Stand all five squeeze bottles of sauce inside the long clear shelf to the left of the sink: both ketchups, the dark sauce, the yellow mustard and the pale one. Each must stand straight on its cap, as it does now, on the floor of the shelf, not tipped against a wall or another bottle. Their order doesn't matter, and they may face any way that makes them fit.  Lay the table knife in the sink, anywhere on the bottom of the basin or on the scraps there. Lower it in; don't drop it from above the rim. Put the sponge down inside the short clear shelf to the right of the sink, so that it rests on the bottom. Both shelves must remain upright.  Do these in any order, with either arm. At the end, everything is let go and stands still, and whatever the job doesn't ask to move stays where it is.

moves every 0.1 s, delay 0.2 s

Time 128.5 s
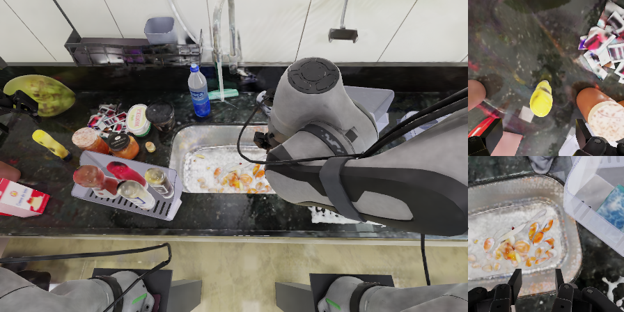C562 R528642328504598521598500480044e569508231 L342633346499600498592501539086e414515265

L499505502
L499504501
L500502501
hold
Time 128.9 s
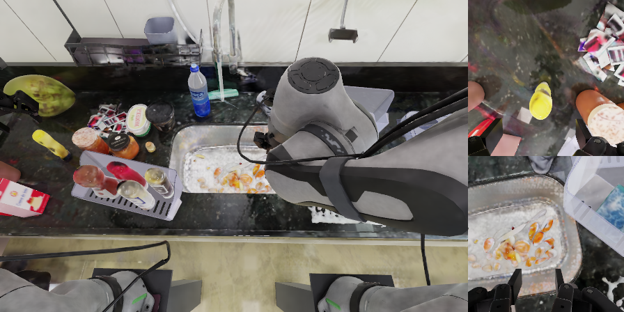C562 R528642328504598521598500480044e569508231 L342634347500600499592500540086e414516266

hold
hold
hold
L500499500500500500474
L500499500500500500474
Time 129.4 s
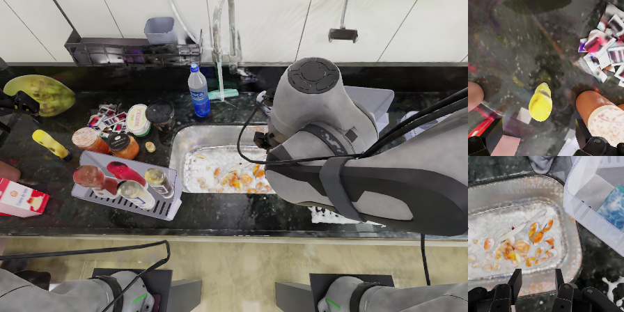C562 R528642328504598521598500480044e569508231 L342634347500600499592500540086e414516267

L500499500500500500476
L500500499500500500486
hold
hold
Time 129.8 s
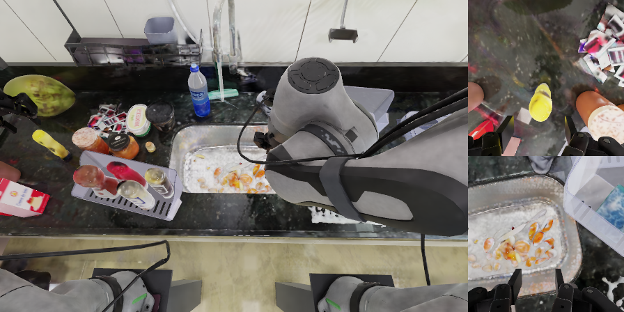C562 R528642328504598521598500480044e569508231 L342634347500600499592500540061e414516267

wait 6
L500506500500495500500
L500513500500490500500
L500522500500489500500
L500528500500491501500
L500530500499493501500
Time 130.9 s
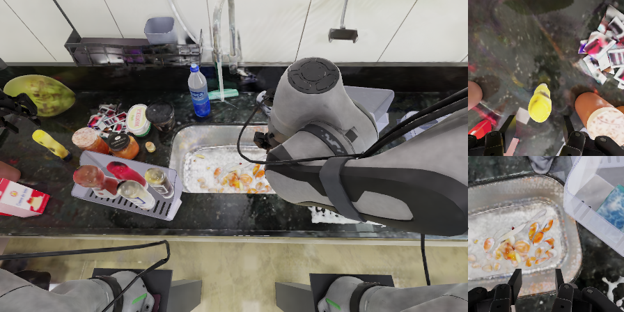C562 R528642328504598521598500480044e569508231 L342635347501600500590499543059e414516268

L501523500499495501500
L501519501500496501500
L501516501
L501515501
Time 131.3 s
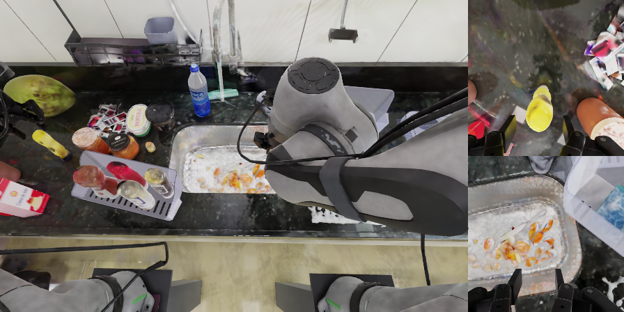C562 R528642328504598521598500480044e569508231 L342642347500600499588500547059e416518272

L501515500
L501514500
L501514500
L501514500
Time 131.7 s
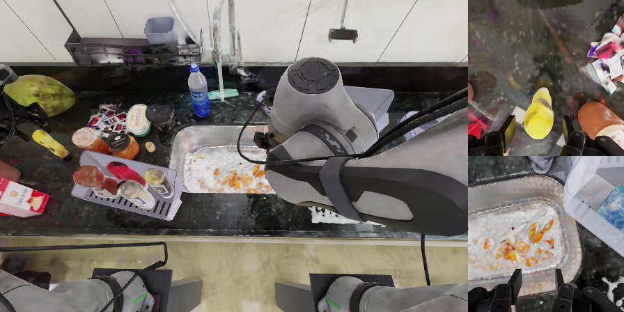C562 R528642328504598521598500480044e569508231 L342645347500600500587500549059e416520274

L501512500
L501509500
L502507500
L502505501
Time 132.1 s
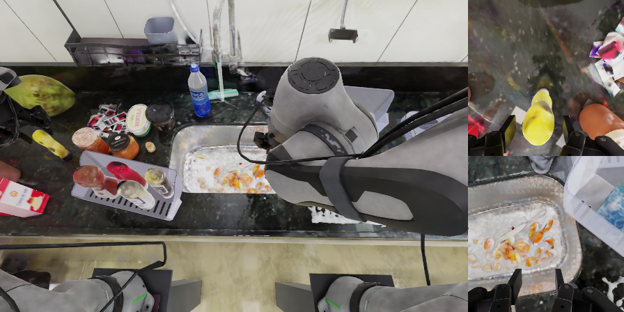C562 R528642328504598521598500480044e569508231 L342648347500600500587500550059e416520276

L502504501
L502504500
L501503500
hold
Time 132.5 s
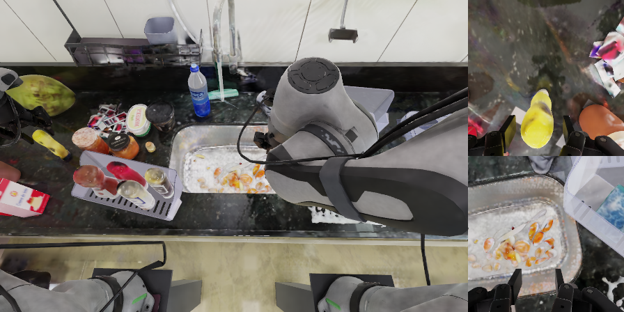C562 R528642328504598521598500480044e569508231 L342649347500600500587500550059e416521276

hold
hold
hold
L500499500500500500460
L500499500500500500460
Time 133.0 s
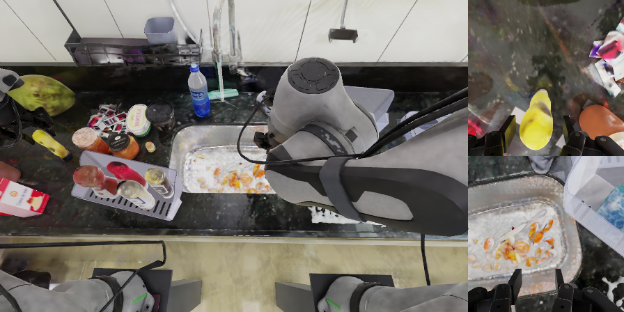C562 R528642328504598521598500480044e569508231 L342649347500600500587500549059e416521277

L500499500500500500460
L500499500500500500460
L500499500499500500463
L500499500499500500464
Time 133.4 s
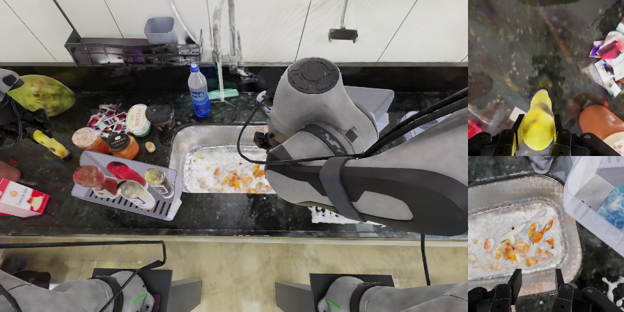C562 R528642328504598521598500480044e569508231 L342649347500600500587500550037e416521277

L500499500499500500464
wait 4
L500483500
L500467500499501500490
L503445498
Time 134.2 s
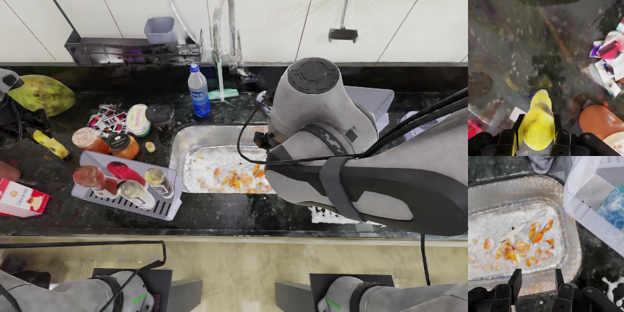C562 R528642328504598521598500480044e569508231 L342649347500600500587500549037e416521277

L508428496501501499490
L521422490502502498490
L533423484502502497490
L543440478503504496490
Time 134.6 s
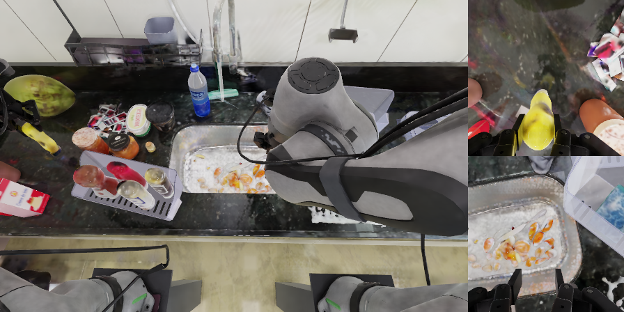C562 R528642328504598521598500480044e569508231 L341640348498600498588503547037e416518272

L550458476504505495490
L553473473504507494490e459494409
L556484473504507495490
L556490473503507496490
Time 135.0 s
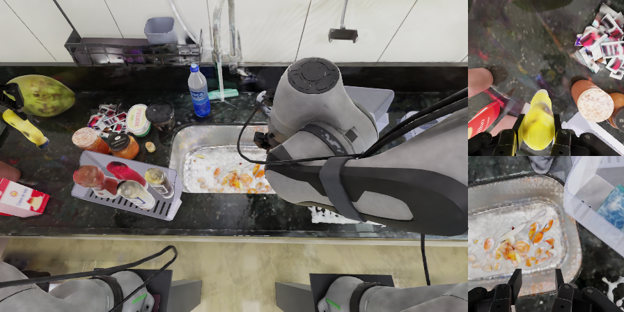C562 R528642328504598521598500480044e569508231 L349619343496600496591505542037e408511247

L554493473503507498490
L539495479503505499490
L537497478503505499490
L535498478502505499490
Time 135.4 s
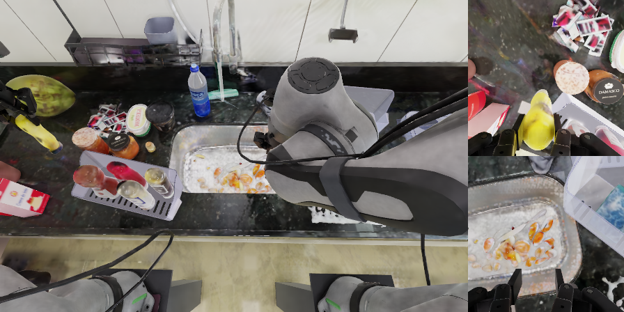C562 R528642328504598521598500480044e569508231 L364617336500600497594501534036e401511231

L535499477502506500490
L533499479502506500490
L523498484502504500490
L519500486
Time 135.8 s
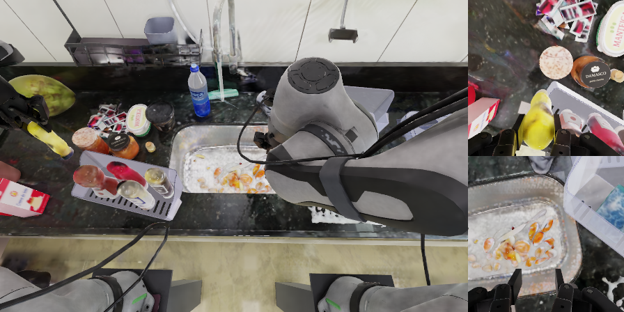C562 R528642328504598521598500480044e569508231 L373617331500600498596500528036e399512222

L515502488
L514504489
L512504491
L511503492
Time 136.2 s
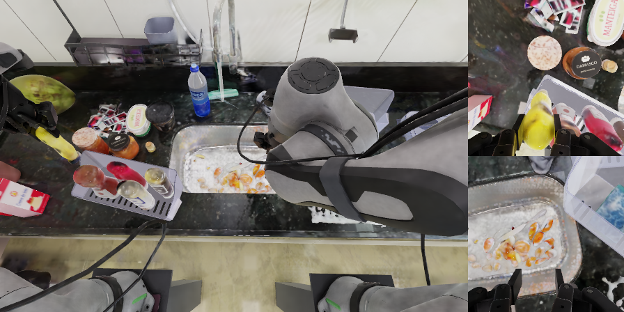C562 R528642328504598521598500480044e569508231 L379618328501600498597499525036e397513217

L510503494
L509502494
L509502495503500501490
L507501497503500501490
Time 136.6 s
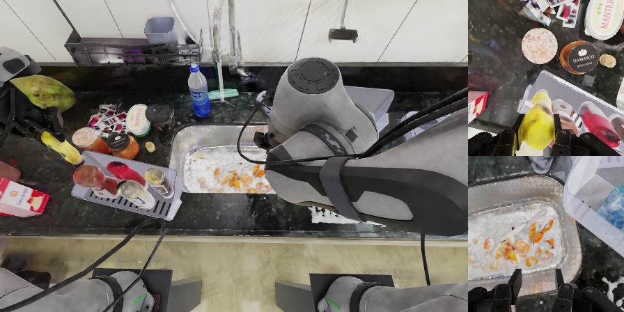C562 R528642328504598521598500480044e569508231 L381620326501600497597499525036e397513215

L505500498503499501490
L503499500503499502490
L502499501503499502490
L502499501503499502490
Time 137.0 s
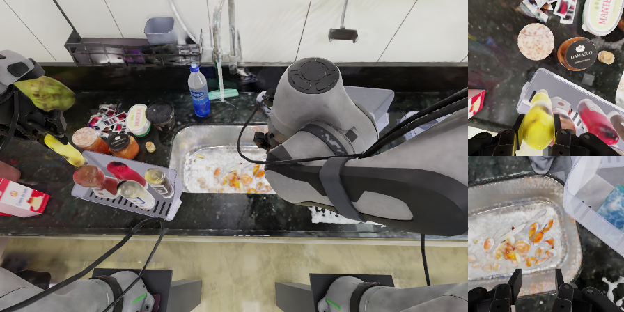C562 R528642328504598521598500480044e569508231 L383621325502600497597499524036e397514214

L502499501503499501490
L502499500503499501490
hold
hold
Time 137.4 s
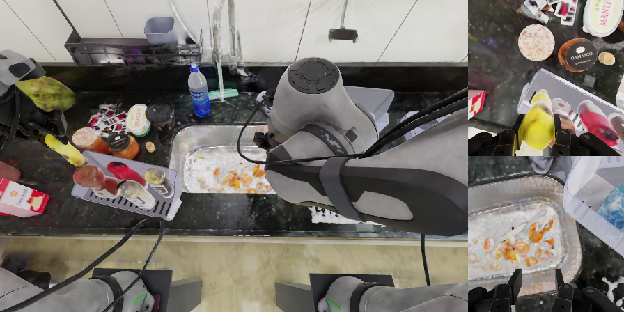C562 R528642328504598521598500480044e569508231 L383621325500600498597500524036e397514213

hold
hold
hold
hold
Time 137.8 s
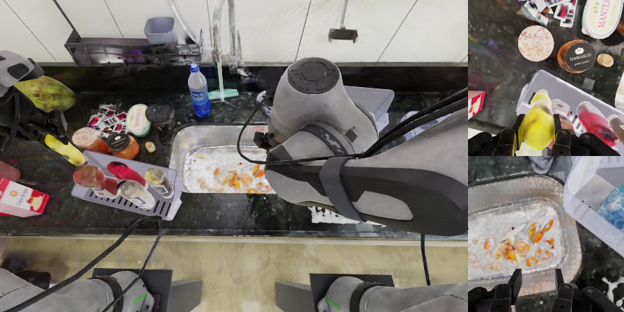C562 R528642328504598521598500480044e569508231 L384620324500600500597500525036e396515211

hold
L499516501
L500531502
L499533501
L498541500
L497542501
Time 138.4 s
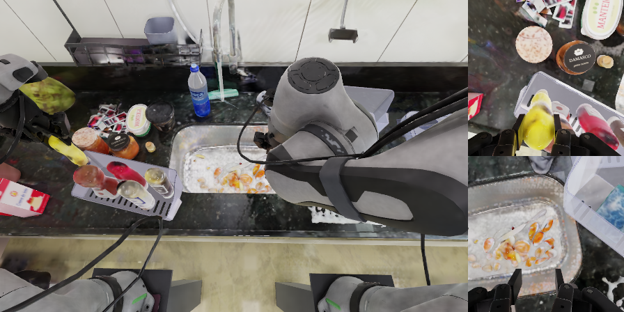C562 R528642328504598521598500480044e569508231 L384624325500600501597499525036e397514212

L497542501
L497538501
L497532502
L497526502
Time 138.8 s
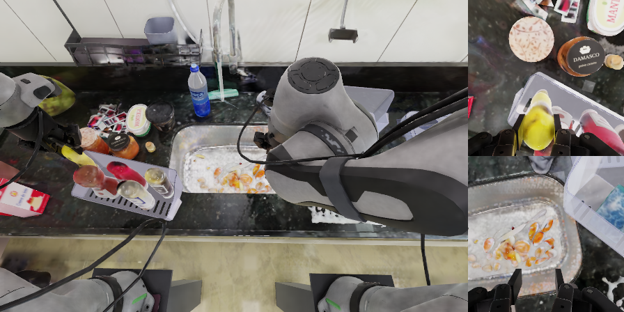C562 R528642328504598521598500480044e569508231 L385635324500600501597499526036e398513219

L497522502
L497518502
L497515502
L498513502
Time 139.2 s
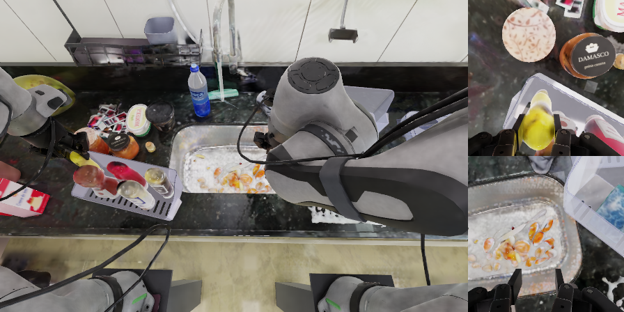C562 R528642328504598521598500480044e569508231 L384643324499600501596501526036e399511225

L498512502
L499512502
L499513501
L500510501
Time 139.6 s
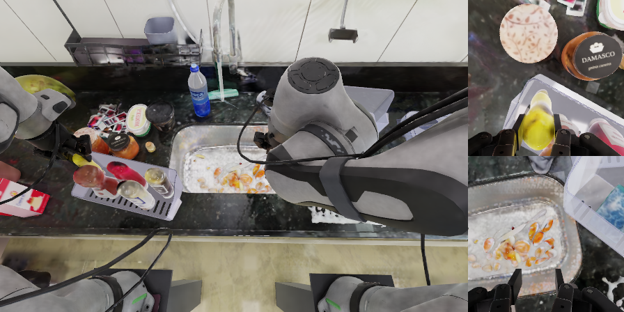C562 R528642328504598521598500480044e569508231 L384646325498600501597502526036e400511228

L500507501
L500505502
L500503502499501497490
L500503502499501497490
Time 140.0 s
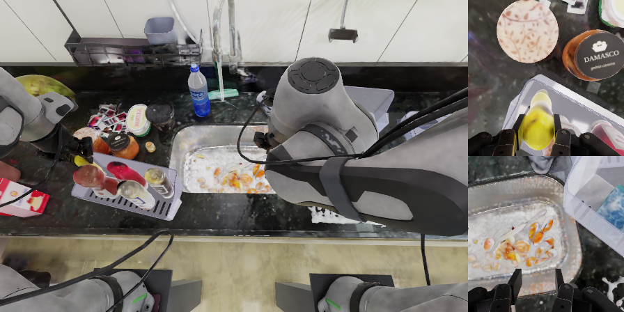C562 R528642328504598521598500480044e569508231 L384648324498600500597502526036e401511230

L498502502
L497500503
L498500502
L498500501
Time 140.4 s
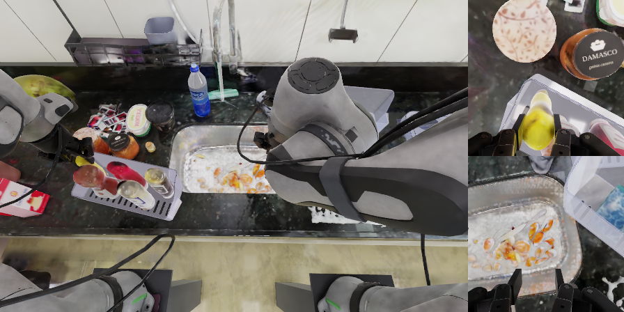C562 R528642328504598521598500480044e569508231 L384649324501600500597499525036e401511231

hold
hold
hold
L500500499500500500517
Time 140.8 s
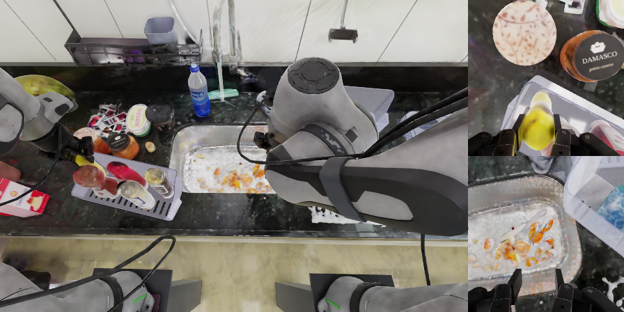C562 R528642328504598521598500480044e569508231 L384649325500600500597500525036e401510232

L500500498500500500517
L500500499500500500517
L500500499500500500511
hold
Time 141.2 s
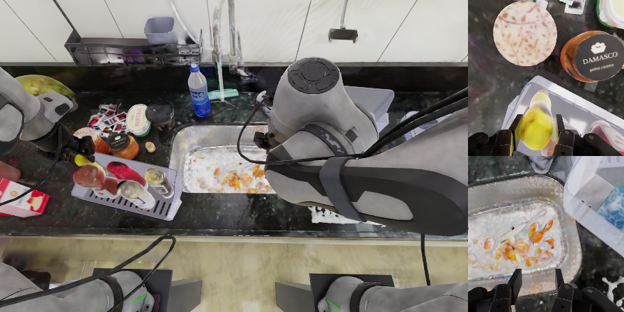C562 R528642328504598521598500480044e569508231 L384649325500600500597500525047e401510233

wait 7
L500487499
L500474499
L500455499
L500440500
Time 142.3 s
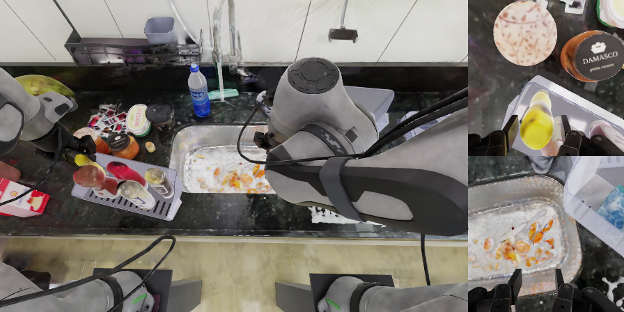C562 R528642328504598521598500480044e569508231 L384648325500600500597500525053e401510232

L499431500
L499428499
L499434498
L499442497501498502500
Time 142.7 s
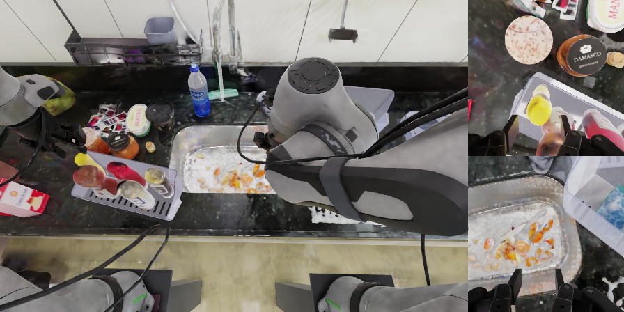C562 R528642328504598521598500480044e569508231 L384634326502600498597499523053e398512221

L499462497501498502500
L499479497500498503500
L498491497499497503500
L498496497499497503500
